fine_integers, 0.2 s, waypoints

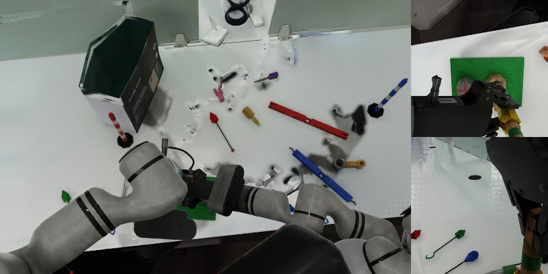R 336 -17 152, 69 51 -51, 59 -81 1, 25. L 338 -16 237, 21 -15 -97, 62 79 1, 16. Camera 124 49 1017, 30 -20 -93, -57 -82 0
33595,-1669,15205,-23726,-7819,-13472,2493,33789,-1570,23677,9463,27296,-1144,1581

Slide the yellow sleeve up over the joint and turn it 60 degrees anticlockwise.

33676,-1771,15737,-23692,-7813,-13539,2148,33785,-1562,23671,9465,27296,-1140,1517
